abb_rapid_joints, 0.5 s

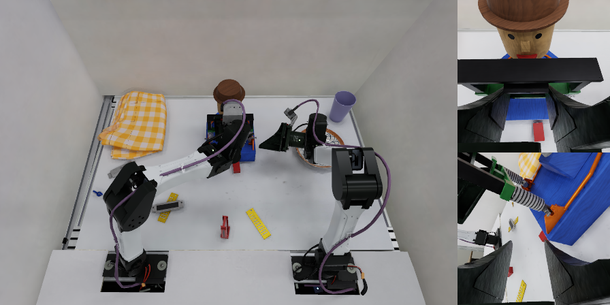R joints 2 112 59 31 -71 33, 402 -124 122, 27 95 -13, 52 -25 -82, 46. L joints -49 108 79 6 -48 -17, 430 -1 196, 97 3 -26, 3 -100 0, 52. Camera -139 -17 935, 53 2 -85, 1 -100 -2
T_ROB_R: MoveAbsJ [2.1,112.5,59.0,30.6,-70.6,32.8], vmax, fine, tool0;
T_ROB_R: g_MoveTo 46.4;
T_ROB_L: MoveAbsJ [-48.7,107.7,79.1,6.5,-47.7,-17.1], vmax, fine, tool0;
T_ROB_L: g_MoveTo 51.6;

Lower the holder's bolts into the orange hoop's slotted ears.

T_ROB_R: g_MoveTo 47.6;
T_ROB_L: MoveAbsJ [-48.5,108.1,77.5,8.8,-47.3,-16.8], vmax, fine, tool0;
T_ROB_L: g_MoveTo 10.9;
